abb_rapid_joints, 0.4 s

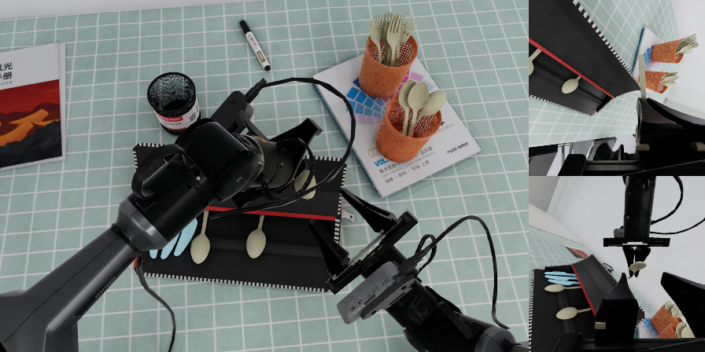R joints 35 68 -8 -4 -62 -34, 237 -129 223, 80 59 10, 44 -71 55, 54. L joints -54 105 -106 -1 59 -80, 315 -91 212, 30 -45 -84, 43 -72 54, 6. Camera 66 -28 785, 38 -3 -92, -11 -99 -1
T_ROB_R: MoveAbsJ [35.0,67.9,-7.9,-3.5,-61.6,-33.7], vmax, fine, tool0;
T_ROB_R: g_MoveTo 54.2;
T_ROB_L: MoveAbsJ [-53.5,104.5,-105.9,-0.8,58.9,-79.8], vmax, fine, tool0;
T_ROB_L: g_MoveTo 6.1;

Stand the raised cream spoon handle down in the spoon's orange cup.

T_ROB_R: MoveAbsJ [35.1,76.1,-17.0,-3.9,-60.8,-33.8], vmax, fine, tool0;
T_ROB_R: g_MoveTo 54.8;
T_ROB_L: MoveAbsJ [-53.6,104.5,-105.9,-0.8,58.9,-79.8], vmax, fine, tool0;
T_ROB_L: g_MoveTo 0.3;
